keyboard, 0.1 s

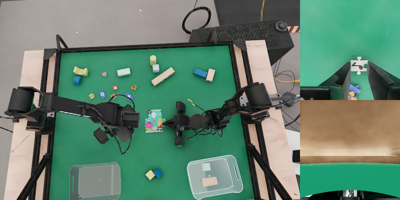R 53 961 182, -90 43 6, -7 0 -100, 0. L -152 943 168, -1 100 1, -75 0 -66, 19. Camera 971, -1 96 29, 100 1 0

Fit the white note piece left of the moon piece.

L> d1 r1 x6
